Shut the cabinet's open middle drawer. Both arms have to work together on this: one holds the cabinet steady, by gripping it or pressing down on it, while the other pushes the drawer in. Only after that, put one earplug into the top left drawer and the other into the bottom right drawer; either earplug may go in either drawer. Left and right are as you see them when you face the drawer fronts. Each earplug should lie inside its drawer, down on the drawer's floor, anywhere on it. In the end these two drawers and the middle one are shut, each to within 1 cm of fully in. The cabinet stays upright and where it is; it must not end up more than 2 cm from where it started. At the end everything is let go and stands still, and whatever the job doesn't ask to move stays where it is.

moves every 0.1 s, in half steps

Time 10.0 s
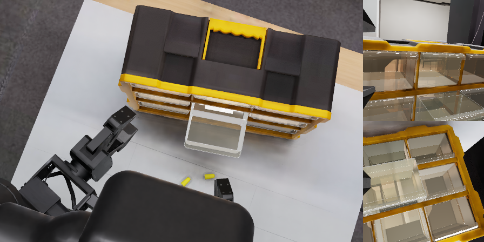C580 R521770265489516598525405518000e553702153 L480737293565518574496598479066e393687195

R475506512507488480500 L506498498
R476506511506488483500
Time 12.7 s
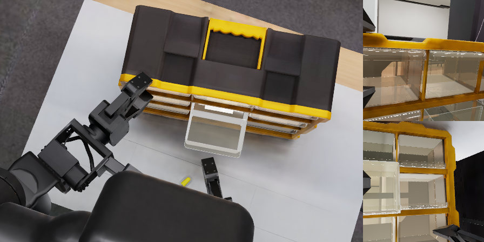C580 R514772276479512597503401513000e552710162 L486740310566516574497598481066e397703208

R507502536 L500514494
R510500548 L500514494
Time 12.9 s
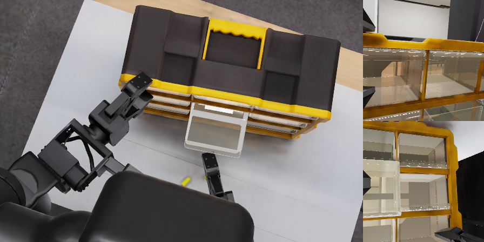C580 R515772280479513597503401514000e552712164 L486740310566516574497598481066e397703208

R512498553 L500514494
R512498553 L500514494
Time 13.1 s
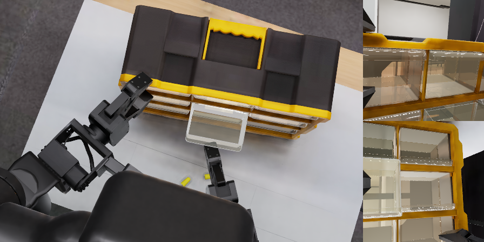C580 R516772285479513597503401514000e553714167 L486740310566516574497598481066e397703208

R513498555e514522537 L500514494
R513498555e516520541 L500514494
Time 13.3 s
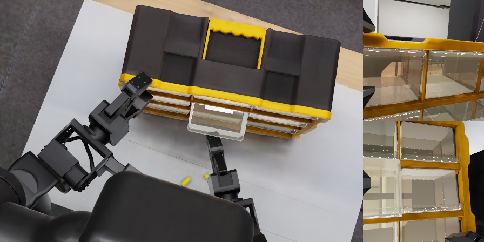C580 R517772291480513597503401514000e553716171 L486740310566516574497598481066e397703208

R511498556 L500514494
R510498554 L500514494
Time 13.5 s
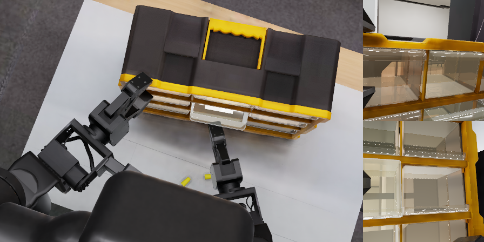C580 R518772295480513597503401514000e554717174 L486740310566516574497598481066e397703208

R508498542 L500514494
R508498531 L500514494
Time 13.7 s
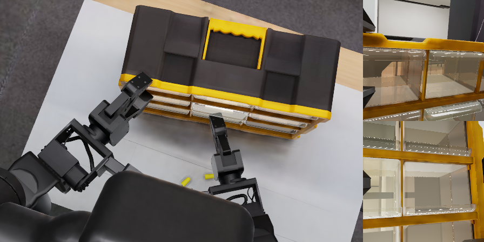C580 R518772300479512597503401513000e554719177 L486740310566516574497598481066e397703208

R508500486502502499540 L500514494
R508502448506504500540e514484469 L500514494
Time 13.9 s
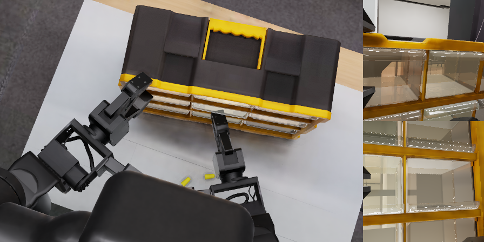C580 R520771299481510598503401510019e555719177 L486740310566516574497598481066e397703208

R505510440504502499540e516482468 L500514494
R525512460512506498540 L499504492512502498500
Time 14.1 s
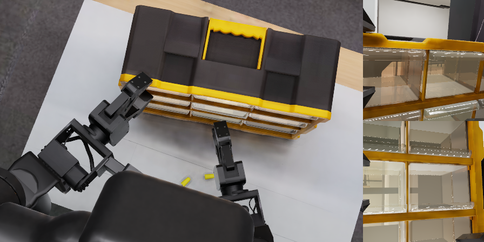C580 R521771294482506598502400507047e556717174 L486740309566514574497599484066e397703208

R553510476525512497540 L498492488526502496500
R569518484525516497540 L502488484532504494500
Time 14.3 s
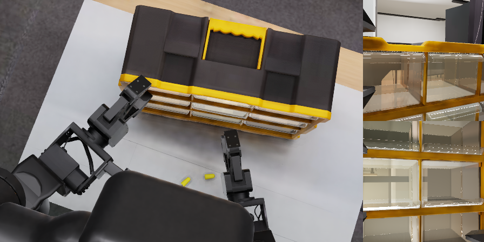C580 R527772291487496599502400496075e555718175 L486738308567504574499600496066e397703208

R571516494526516496536 L504488483532504494500
R572512503526514494522 L507494485530502495500
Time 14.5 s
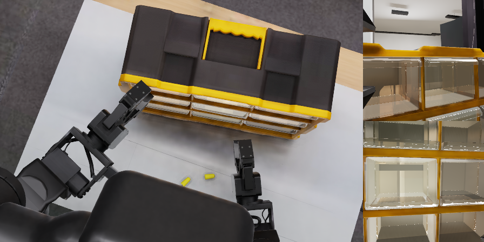C580 R534773291492486599500401486098e554719178 L487737307568493573501600508066e398704208

R563512504522512496510 L509494486528502494500
R545508504516510496500 L508500488518502497500e504510511
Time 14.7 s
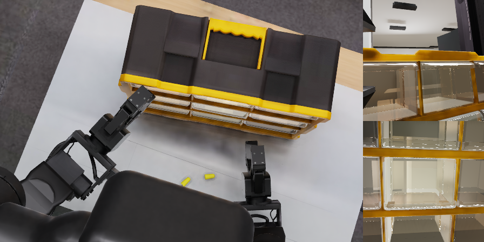C580 R540774291496478598497402478103e554721182 L487736305568485572503598518066e399705208

R534508504512508498500e510510532 L507502491516500498500e502510512
R535504502513508499500e513508534 L509500490516502496500
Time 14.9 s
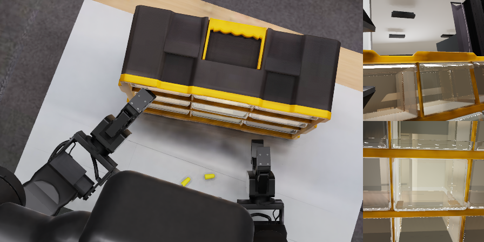C580 R543774291499473596496404473103e554722185 L488736305568480571503597524066e400706209

R529504502512504498500 L509502490512502498500
R522504502509504496500 L508500493512502498500
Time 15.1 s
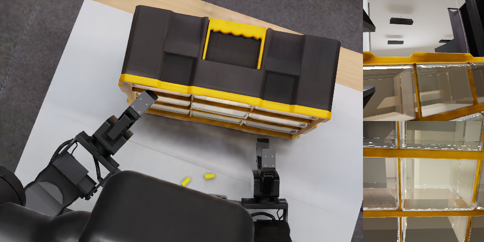C580 R546774291500469595495405469103e555722188 L489736304568476569504596529066e400707210

R519504504506504500500 L506502493509502496500
R518502502506504500500 L505502496506500498500
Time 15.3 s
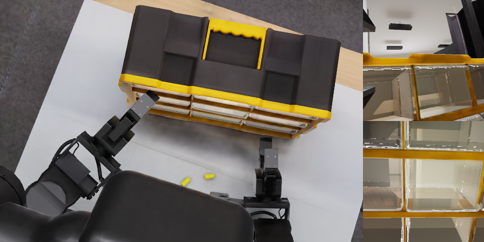C580 R548775291501467594494406467103e555723189 L489736303569473568505595532066e401708210

R509502501 L505502492510500498500
R503502501 L508500488516502496500
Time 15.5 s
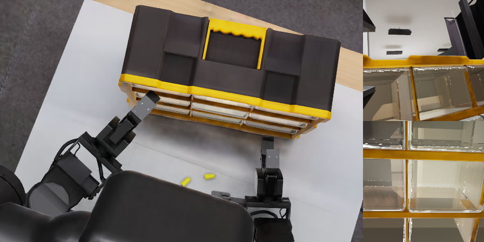C580 R548775291502466594494406466103e554723190 L489735303568470567506593535066e402709210

Re514498503 L509502490516502496500e506512517
Re516498502 L509500490516500496500e505512518
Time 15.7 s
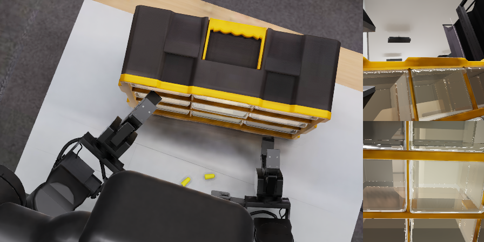C580 R548775291502466594494406466103e555723191 L490735302568464564508590543066e403710212

L509502490510502498500
L507504495
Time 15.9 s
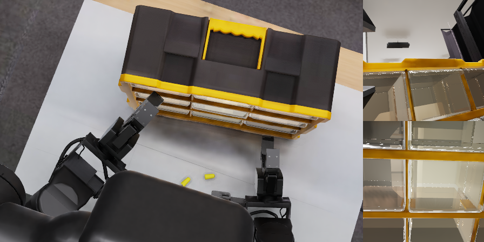C580 R548775291501466594493406466103e556723191 L491735301568462563508589545066e403711213

hold
hold
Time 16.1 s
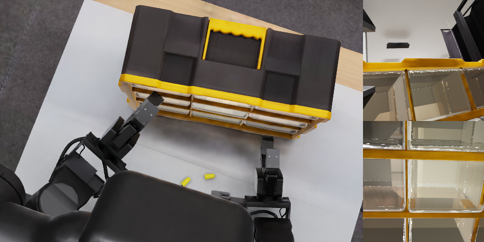C580 R548775291502466594494406466103e556723191 L491735301568462562508589545066e403711213

hold
hold
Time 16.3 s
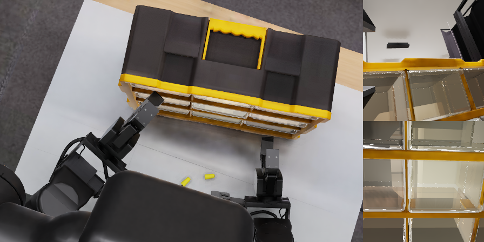C580 R548775291502466594494406466103e556723191 L491735301568462562508589545066e403711213

hold
hold
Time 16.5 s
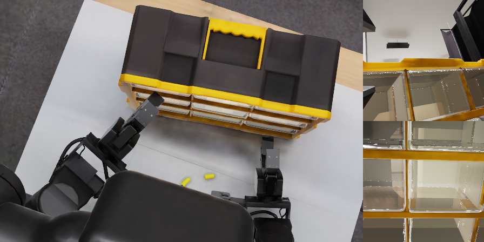C580 R548775291502466594494406466103e556723191 L491735301568462562508589545066e403711213

hold
R503500514
R506500528
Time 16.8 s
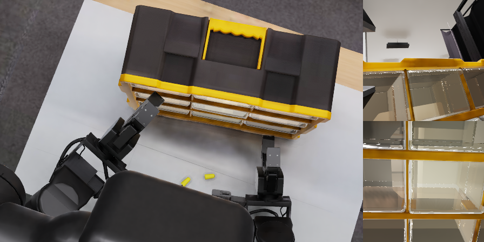C580 R549775293502466594493406466103e556723192 L491735301568462562508589545066e403711213

R505500536
R503500535
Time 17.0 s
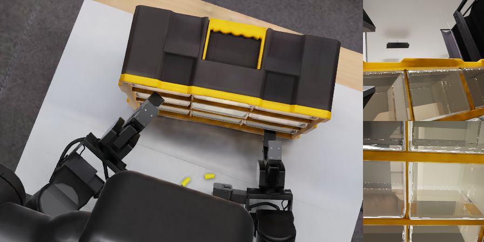C580 R549775296502466594493406466103e557724195 L491735301568462562508589545066e403711213

R502490521
R498482507
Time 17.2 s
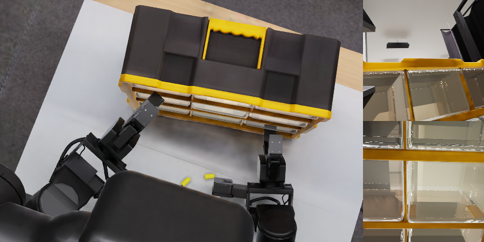C580 R550773299502466594494406466104e557724195 L491735301568462562508589545066e403711213

R498488490e517494483
R497496480e516494485 Le490498508
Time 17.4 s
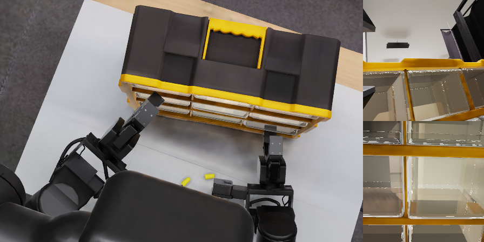C580 R549773297502467594494406467105e558723194 L491735301568462562508589545066e403711214

R491498460 Le488498509
R489498444
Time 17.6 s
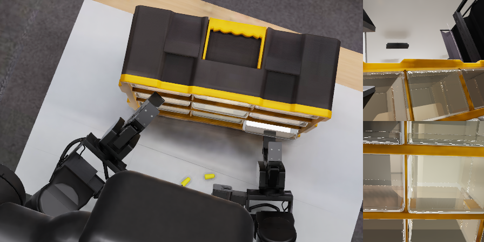C580 R549773293502466594494406466105e559723191 L491735301569462562509589545066e403711214

R488498436
R486498437
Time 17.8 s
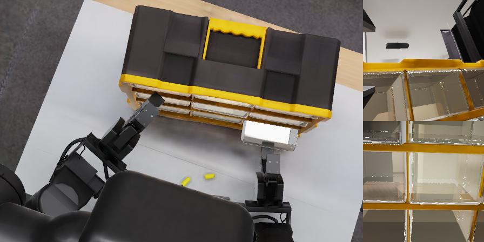C580 R548773287502466594494406466105e559721187 L491735301568462562509589545066e403711215

R486498437 L500498511
R486498437 L503494520
